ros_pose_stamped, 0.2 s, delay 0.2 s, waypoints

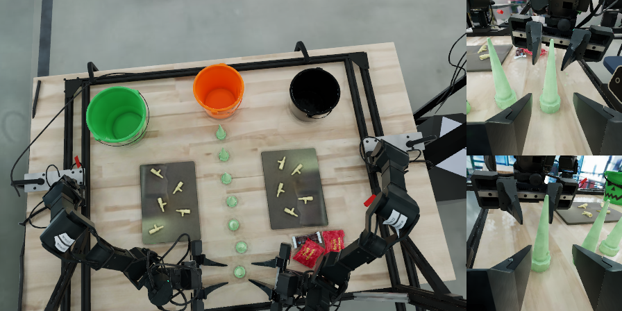R -270 -43 54, 31 93 -21, 95 -29 11, 39. L -265 40 53, -6 -96 -26, -100 6 0, 40. Camera -194 -6 1035, 25 -2 -97, -11 -99 -1
right_pose: {position: {x: -0.2696, y: -0.0434, z: 0.0544}, orientation: {x: -0.604, y: -0.489, z: -0.530, w: 0.339}}
right_gripper: {position: 0.0394}
left_pose: {position: {x: -0.2654, y: 0.0405, z: 0.0532}, orientation: {x: 0.545, y: -0.578, z: 0.417, w: 0.442}}
left_gripper: {position: 0.0401}

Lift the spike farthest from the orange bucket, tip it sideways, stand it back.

right_pose: {position: {x: -0.2383, y: -0.0626, z: 0.0787}, orientation: {x: -0.616, y: -0.544, z: -0.471, w: 0.322}}
right_gripper: {position: 0.0397}
left_pose: {position: {x: -0.2655, y: 0.0404, z: 0.0531}, orientation: {x: 0.542, y: -0.580, z: 0.414, w: 0.445}}
left_gripper: {position: 0.0400}
